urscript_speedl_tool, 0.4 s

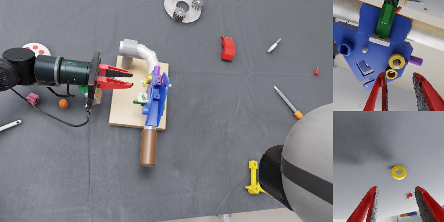R 758 641 269, 4 85 53, -94 -14 30, 38. L 34 540 268, 100 -3 -3, 4 29 95, 27. Camera 700, 22 92 33, 97 -24 0

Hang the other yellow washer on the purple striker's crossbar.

speedl(in_tool([0.002, 0.002, 0.034, 0.03, -0.04, 0.09]), a=5) # right
rq_move(142) # right
speedl(in_tool([0.000, 0.000, 0.000, 0.00, 0.00, 0.00]), a=5) # left
rq_move(180) # left
